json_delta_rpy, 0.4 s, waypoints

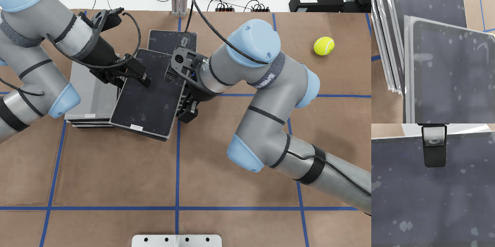R 482 -21 198, 11 38 -92, 96 -29 0, 88. L 512 101 226, -17 -56 -81, -22 -78 59, 88. Camera 195 -15 793, 35 -2 -94, -1 -100 2

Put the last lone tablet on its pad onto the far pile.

{"right": {"position": {"x": 103.3, "y": -30.6, "z": 6.0}, "rotation": {"roll": 0.8, "pitch": -0.4, "yaw": 8.5}}, "left": {"position": {"x": 89.9, "y": -37.1, "z": 4.5}, "rotation": {"roll": -0.5, "pitch": -0.2, "yaw": 7.5}}}
